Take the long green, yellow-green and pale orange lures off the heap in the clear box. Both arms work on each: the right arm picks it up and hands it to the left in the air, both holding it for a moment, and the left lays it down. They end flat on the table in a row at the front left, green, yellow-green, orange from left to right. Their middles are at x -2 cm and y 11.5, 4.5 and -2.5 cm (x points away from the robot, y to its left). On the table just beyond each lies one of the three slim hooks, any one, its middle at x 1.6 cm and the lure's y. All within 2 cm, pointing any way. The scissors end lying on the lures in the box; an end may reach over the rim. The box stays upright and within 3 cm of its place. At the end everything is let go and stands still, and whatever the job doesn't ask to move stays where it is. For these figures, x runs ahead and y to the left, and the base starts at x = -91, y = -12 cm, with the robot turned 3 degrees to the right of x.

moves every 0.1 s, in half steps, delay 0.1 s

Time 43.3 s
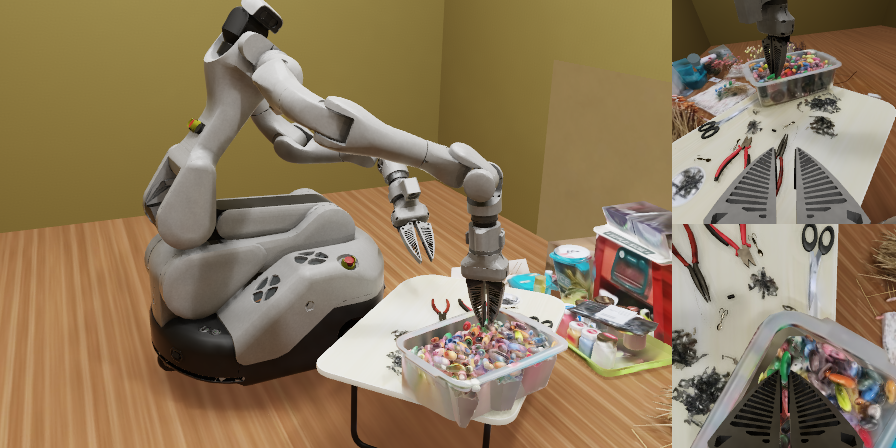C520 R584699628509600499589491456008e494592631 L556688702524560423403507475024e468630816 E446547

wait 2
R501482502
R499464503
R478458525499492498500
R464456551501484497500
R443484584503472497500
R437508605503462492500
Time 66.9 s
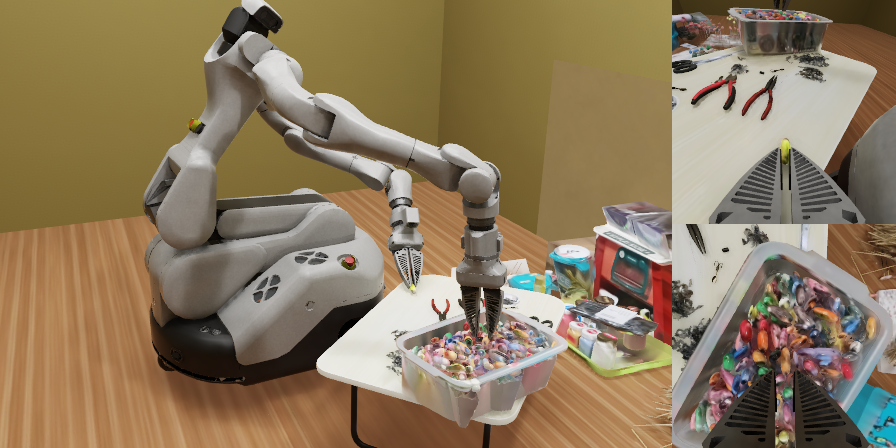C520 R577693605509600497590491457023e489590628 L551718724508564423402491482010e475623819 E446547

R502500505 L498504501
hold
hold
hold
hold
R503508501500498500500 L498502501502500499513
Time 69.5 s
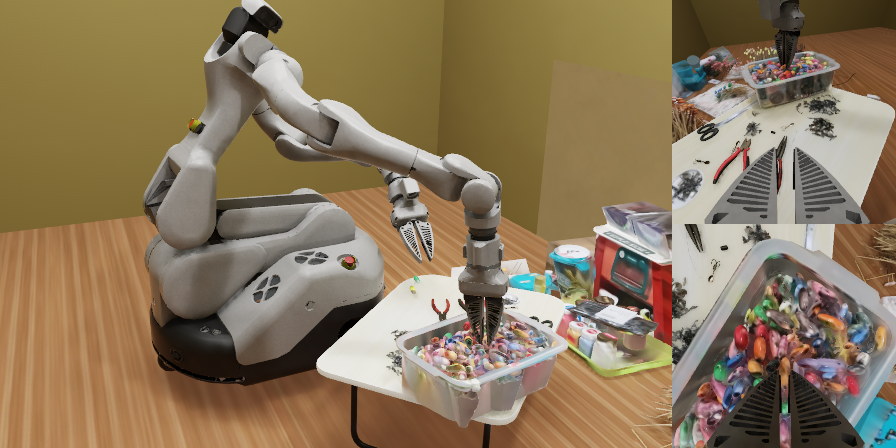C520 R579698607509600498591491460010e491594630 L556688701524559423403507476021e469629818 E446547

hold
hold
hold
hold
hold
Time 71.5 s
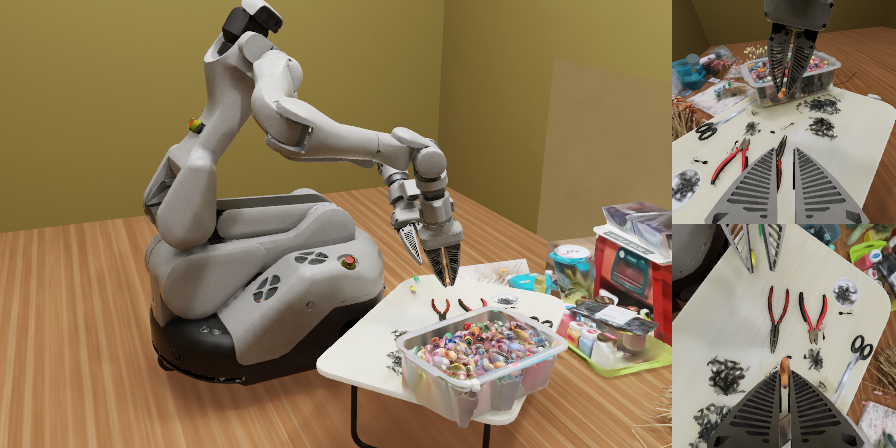C520 R566690668522597514597477508010e470591624 L556689700524559423403506475021e469629817 E446547

R470514594505476496500 L507496486
R479512566502486499500 L506494489
R489512544 L506494493
R496508521 L505494498
R500502509 L505494498
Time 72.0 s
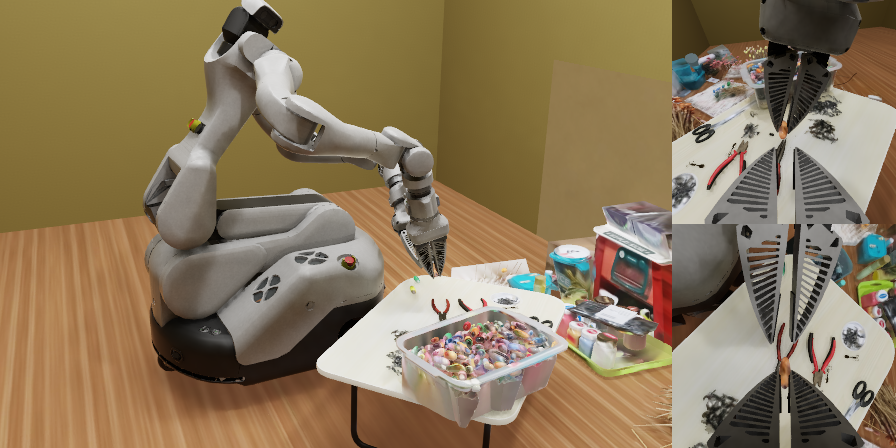C520 R561693685523596519594474520010e473590624 L556690697524559423403506475021e470629815 E446547

R497500503 L504494498
R497500503 L504494500
L504494500
L504494500
L503496501
hold
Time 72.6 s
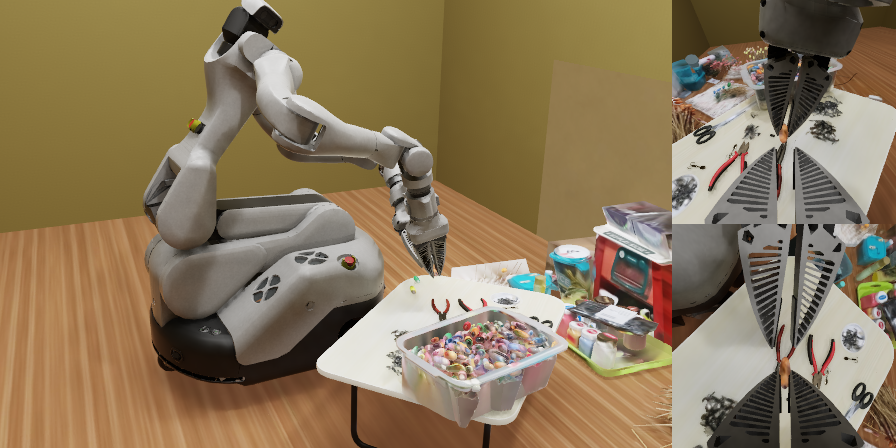C520 R561693686523596519594474520010e473590624 L557689697524559423403507475021e471628814 E446547

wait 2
L503500492502500499500
L505500482
L506500475
L506502475
L506500480
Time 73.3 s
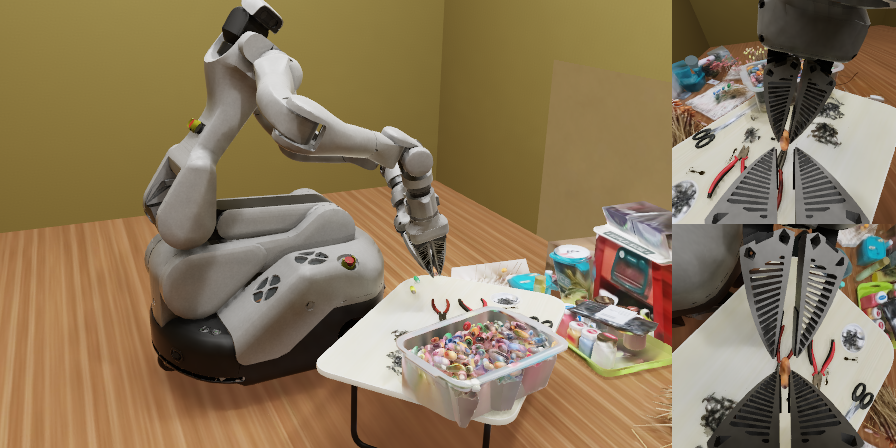C520 R561693686523596519594474520010e473590624 L558689694524560423403507476021e472628812 E446547

L507500482
L505500487
L500498491
L500498496500500500485
L501500497501500502485
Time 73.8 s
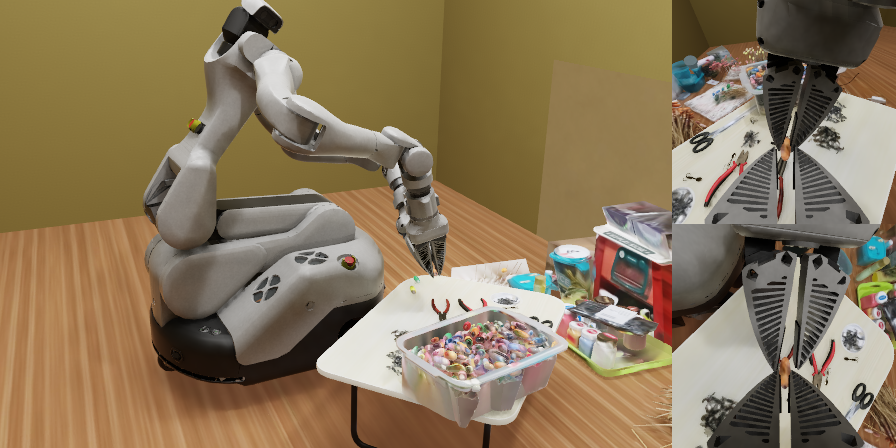C520 R561693686523596519594474520010e473590624 L559689691524560423403507475016e474627809 E446547

hold
hold
hold
hold
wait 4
R500500500500500500515
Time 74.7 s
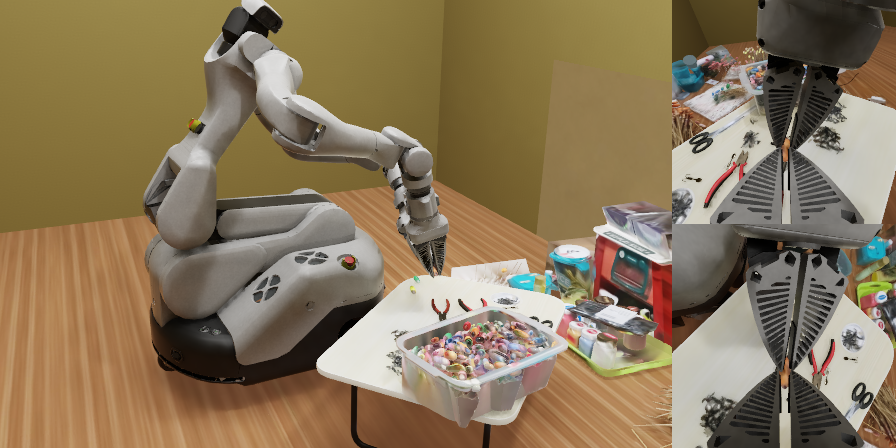C520 R561693686523596519594474520010e473590624 L559689691524560423403507476007e475626809 E446547

R500500500500500500515
R500500500500500500510
hold
hold
hold
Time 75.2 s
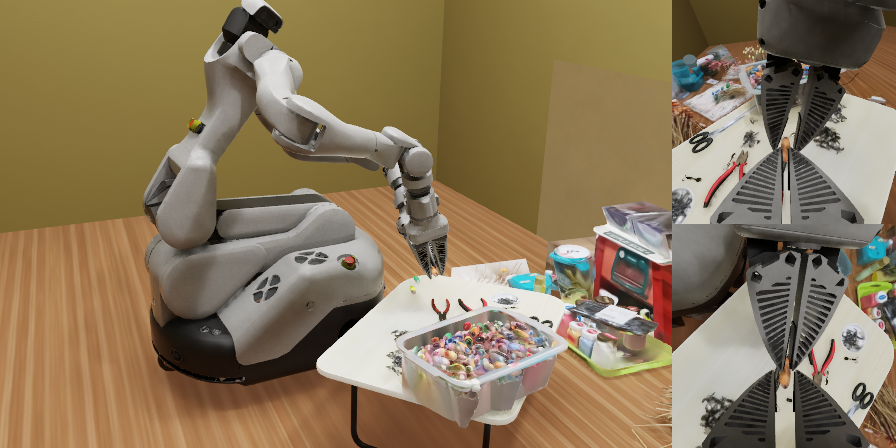C520 R561693686523596519594474520023e473590624 L559689691524560424403507476007e475626809 E446547

hold
R503494488
R506490475
R515488465500510500500 L489512514501502502500
R517490460499518503500 L478524525502506505500
R517494460498524505500 L462542543503512512500
R519498463498528505500 L457556556505516515500
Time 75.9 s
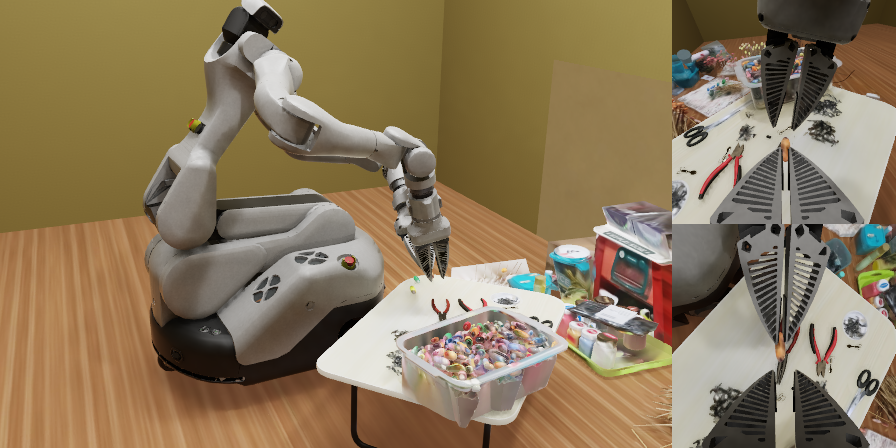C520 R561692679521596517597477512023e472590623 L556693694519562424402504478007e475626810 E446547

R519504470498530505500 L458572563507518516500
R516514471496530506500 L459576560507518515500
R517518475498528505500 L471572543505512511500
R517520479498528505500 L481564526503508507500
R519520478498530505500 L489546509499506503500
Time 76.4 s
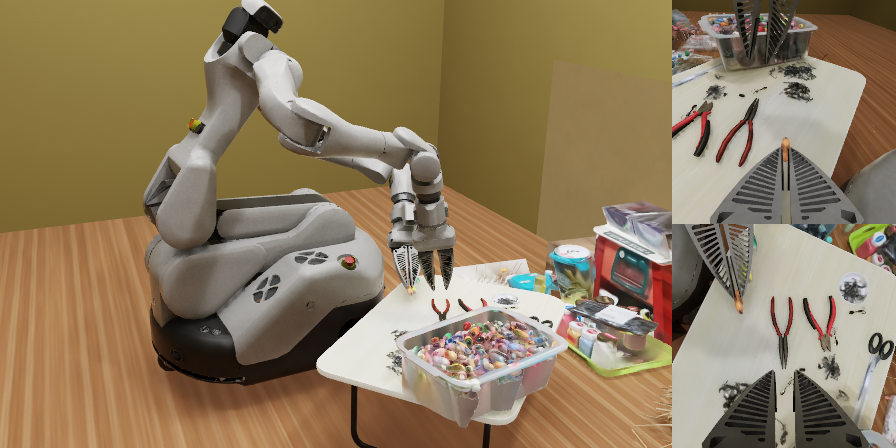C520 R562698672516598510598486485023e478593625 L546714708500567426401491491007e479621812 E446547

R519518478497528503500 L498530501
R521518478497528503500 L500516496
R520520480496528506500e531526517 L500506496
R523518479496528506500e532530518 L500502496
R531510486499530503500 L501502497
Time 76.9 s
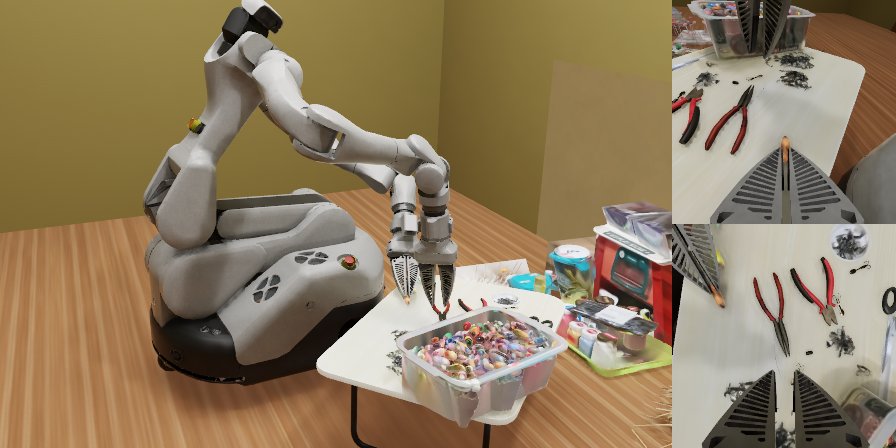C520 R562705666509599504593493464023e484596628 L545718708499567426401491493006e481619808 E446547

R531512482498530501500 L499500498500500500516
R527514482497530503500 L499498498500500500517
R527512482497528503500 L499500498500500500510
R532508484498526501500
R527510488498524501500 L498490501
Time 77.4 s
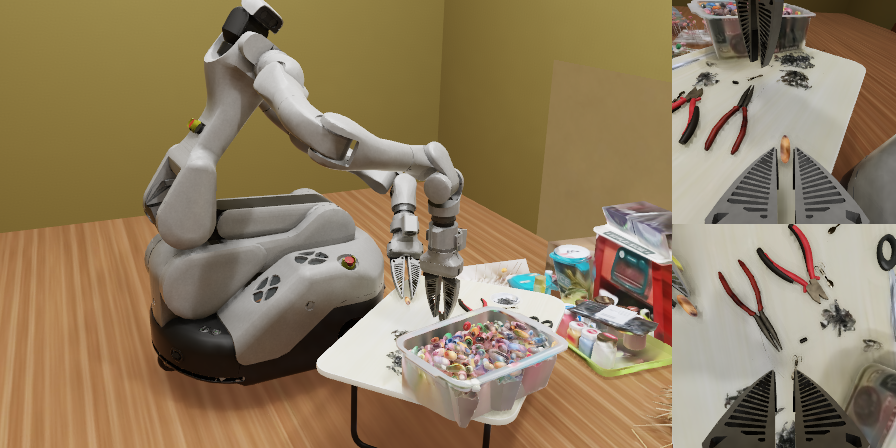C520 R563712662503600501581498441023e492602632 L545719708499567426401491493021e481619808 E446547

R524510489498522501500 L499480503e499498522
R524506494500518500500 L496466519e493500547
R518508496500514500500 L504448540
R514510498500508500500 L497438567502496499500
R513510501 L493432587499492498500
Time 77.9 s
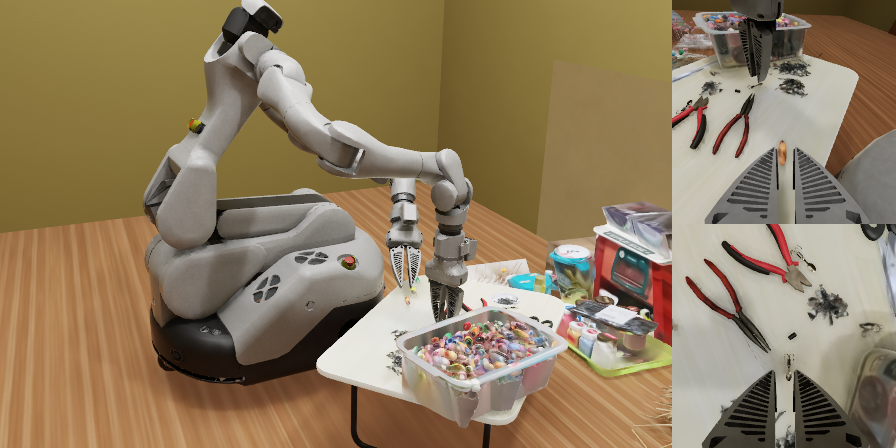C520 R565716660500600499571500430023e496606636 L545709712500566425401491493021e478620818 E446547

R513504501 L486442596497484497500
R512498501 L480452599497478497500
R511496500 L476452609497472497500
R511498500 L475448616496468495500
R509498500 L470450620494468496500
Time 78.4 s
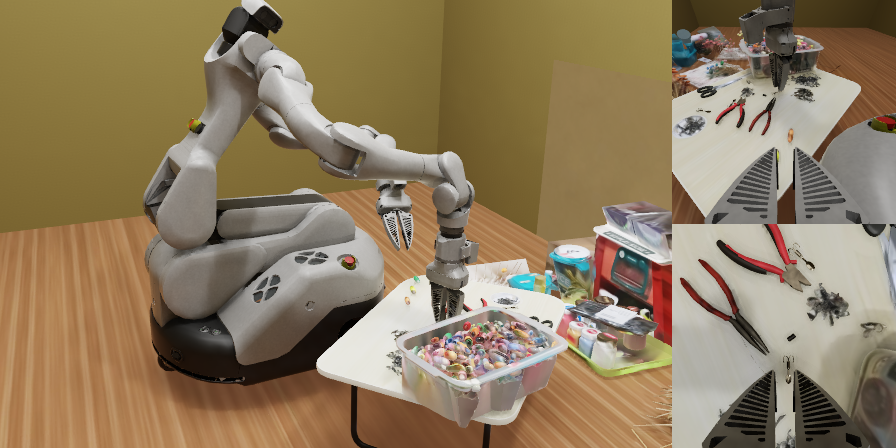C520 R565717660499600500570500429023e497607637 L544690736517563424403496475021e457623842 E446547

R508496499 L466450620494468496500
R506496499 L465452618496468495500
R506498499 L463452613494470496500
L465460599495474498500
L466468585496476500500
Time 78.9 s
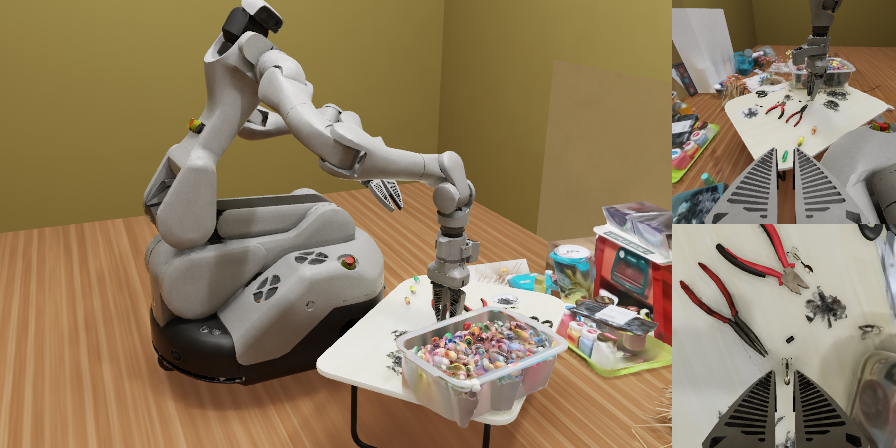C520 R566717660500600500570500429023e497607637 L540673767544555429415500448021e426620857 E446547

L473478558496484500500
L476494535498490501500
L489496516
L492502501
L497500497
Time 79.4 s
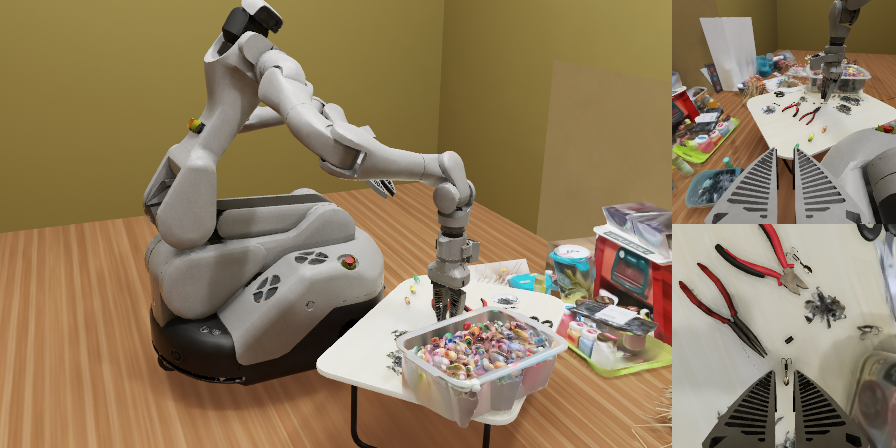C520 R566717660500600500570500429023e497607637 L537668779552553434421500438021e411615859 E446547

hold
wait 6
R499506498
R501514497
R501518497
R504518500
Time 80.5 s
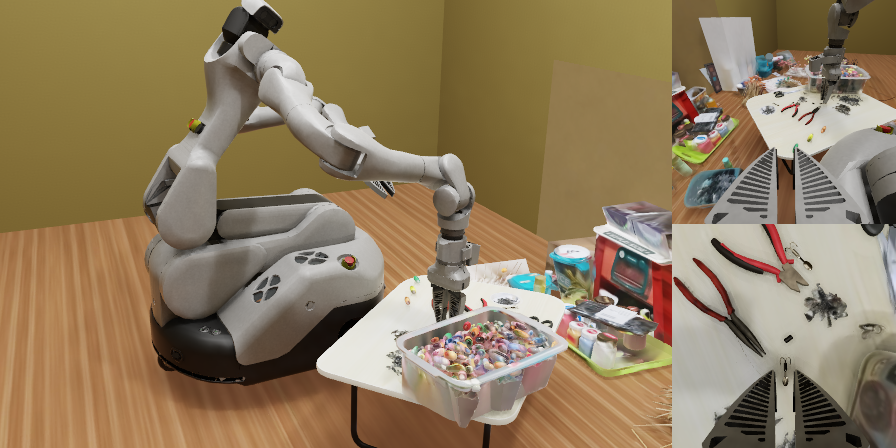C520 R566719659500600499571500429023e497608637 L536668779552553433421500438021e411615859 E446547

R503516501
R503512503
R501508502
R501504502
hold
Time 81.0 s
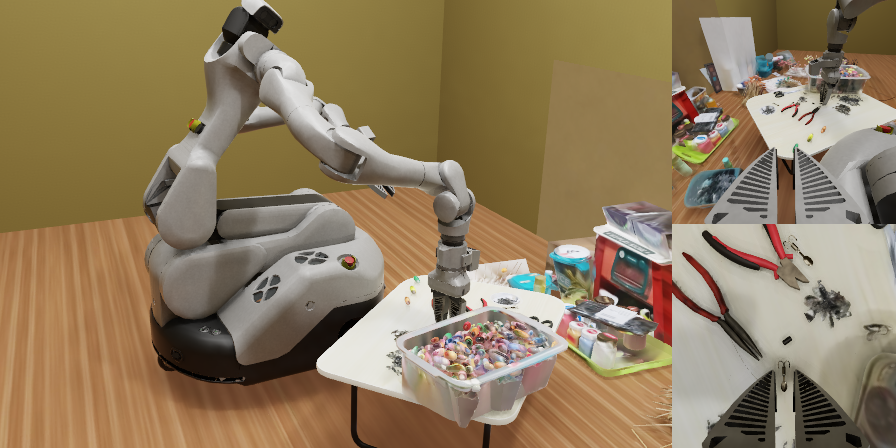C520 R567722659500600499570500429023e497610638 L536668779552553433421500438021e411615859 E446547

R499502503
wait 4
R499502503500500500477
R499502503500500500477
R499500503500500500490
R498500501500500500490
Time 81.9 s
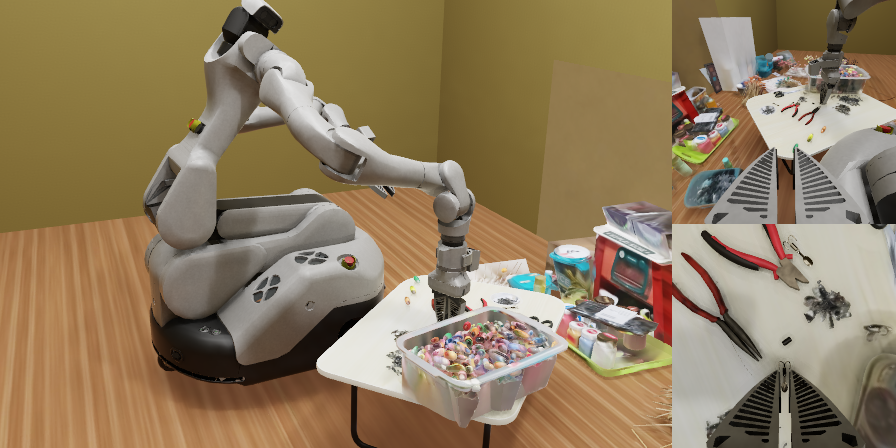C520 R567723659500600499571499429011e497610638 L536668779552553433421500438021e411615859 E446547

R496500502500500500490
R496484502
R498468501
R489454516500490500490
R482444532499478498490
R467464559497460499490
